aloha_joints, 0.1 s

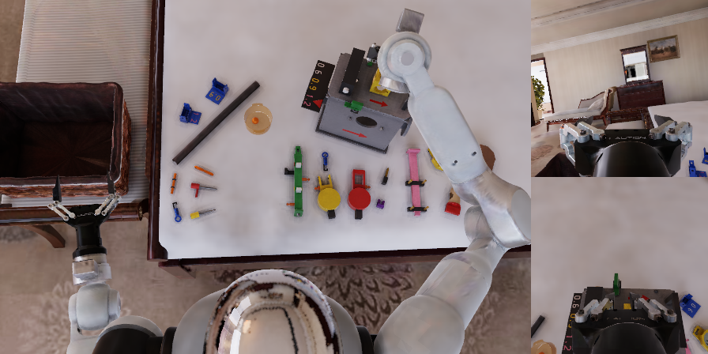R joints 1 49 -18 87 130 -42 85, 672 -285 302, 54 -11 -84, -29 -95 -7, 24. L joints 112 -76 -54 -129 -19 -11 -4, 378 402 302, 98 17 5, 18 -97 -14, 101. Camera 51 11 1278, 31 -1 -95, 0 -100 1
[1.957, -1.318, -0.945, -2.246, -0.338, -0.185, -0.069, 1.00, 0.023, 0.855, -0.314, 1.514, 2.271, -0.737, 1.478, 0.24]

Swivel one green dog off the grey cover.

[1.957, -1.318, -0.945, -2.246, -0.338, -0.185, -0.069, 1.00, 0.138, 0.884, -0.444, 1.376, 2.342, -0.743, 1.441, 0.23]
